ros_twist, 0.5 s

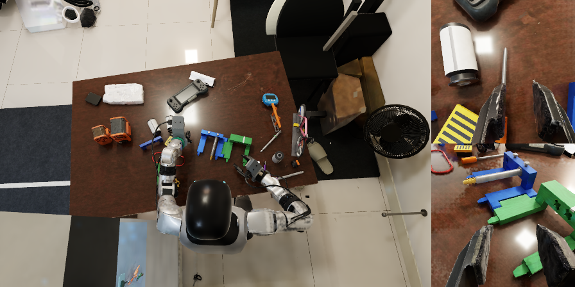R 254 -104 52, 63 73 -26, 76 -65 1, 45. L 391 148 44, 70 -11 -71, -13 -99 3, 30. Camera 1 -12 1078, 31 2 -95, 1 -100 -1

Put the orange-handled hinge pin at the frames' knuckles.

right_twist: {linear: {x: -0.003, y: 0.001, z: -0.002}, angular: {x: 0.02, y: -0.01, z: -0.02}}
right_gripper: {position: 0.046}
left_twist: {linear: {x: 0.001, y: 0.006, z: -0.001}, angular: {x: 0.01, y: -0.01, z: 0.01}}
left_gripper: {position: 0.030}
